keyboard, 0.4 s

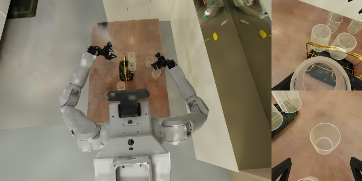R 179 1247 706, -54 67 51, 72 5 69, 89. L -202 1151 739, 74 61 26, 42 -12 -90, 71. Camera 1410, 0 95 32, 100 1 0

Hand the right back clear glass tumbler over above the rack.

R> a7 f30 w21 l3 L> d19 f9 w24 i1 e2 j9 x14
